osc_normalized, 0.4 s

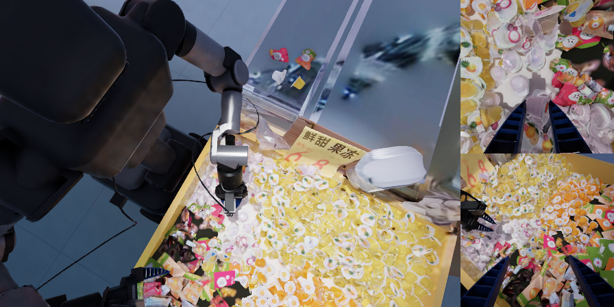R 296 -346 364, 62 45 -65, 58 -81 -1, 86. L 343 -43 118, 27 -45 -85, -87 -49 -2, 30. Camera 369 -104 1081, -13 25 -96, 89 46 0

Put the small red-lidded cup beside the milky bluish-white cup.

[0.000, 0.000, 0.000, 0.000, 0.000, 0.000, -0.69, -0.009, 0.537, 0.452, -0.176, 0.184, 0.253, 1.00]
